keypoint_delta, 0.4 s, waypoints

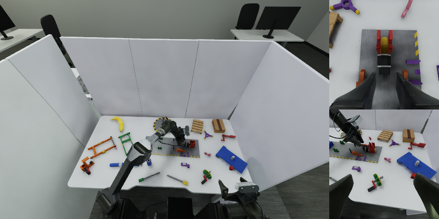R 316 699 181, -9 52 85, 99 0 11, 100. L 139 874 494, 49 87 -4, -8 0 -100, 31. Camera 944, 0 73 68, 100 0 0

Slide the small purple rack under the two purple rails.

L492491505499501504499501495
